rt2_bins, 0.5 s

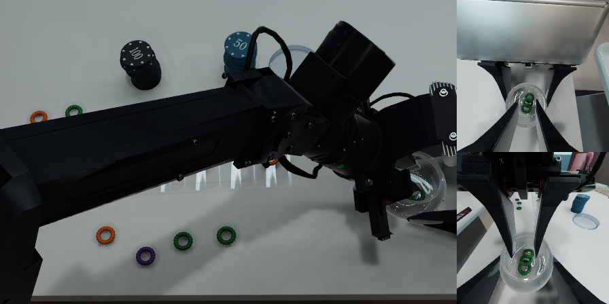R 291 -156 26, 1 94 -35, 100 -1 0, 74. L 289 -144 54, 1 -67 -74, -100 -3 1, 27. Camera 5 3 685, 45 6 -89, 0 -100 -7

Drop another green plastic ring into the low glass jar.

0 128 129 129 129 127 129 160 122 154 142 135 128 130 180
